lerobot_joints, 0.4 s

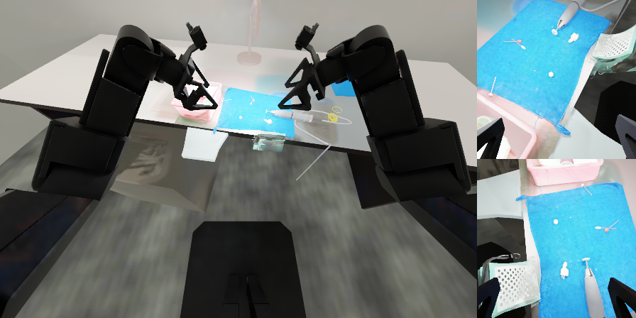R joints -45 30 26 -98 -72 31 85, 572 -112 139, 25 66 -70, 94 -34 1, 99. L joints 45 -30 -27 98 72 -31 -85, 572 109 138, 24 -67 -71, -94 -34 -1, 99. Torso joints 120. Base. Camera 219 25 376, 50 0 -86, 0 -100 0
{"right_j1.pos": -44.9, "right_j2.pos": 30.3, "right_j3.pos": 26.1, "right_j4.pos": -98.1, "right_j5.pos": -72.0, "right_j6.pos": 30.6, "right_j7.pos": 84.7, "right_grip.pos": 99, "left_j1.pos": 45.1, "left_j2.pos": -30.0, "left_j3.pos": -26.6, "left_j4.pos": 97.7, "left_j5.pos": 72.2, "left_j6.pos": -30.8, "left_j7.pos": -84.7, "left_grip.pos": 99, "t1.pos": 120.0, "forward.pos": 0.0, "left.pos": 0.0, "turn_left.pos": 0.0}

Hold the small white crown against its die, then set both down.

{"right_j1.pos": -44.9, "right_j2.pos": 30.3, "right_j3.pos": 26.1, "right_j4.pos": -98.1, "right_j5.pos": -72.0, "right_j6.pos": 30.6, "right_j7.pos": 84.7, "right_grip.pos": 99, "left_j1.pos": 45.1, "left_j2.pos": -30.0, "left_j3.pos": -26.6, "left_j4.pos": 97.7, "left_j5.pos": 72.2, "left_j6.pos": -30.8, "left_j7.pos": -84.8, "left_grip.pos": 99, "t1.pos": 120.0, "forward.pos": 19.1, "left.pos": -0.1, "turn_left.pos": 0.0}
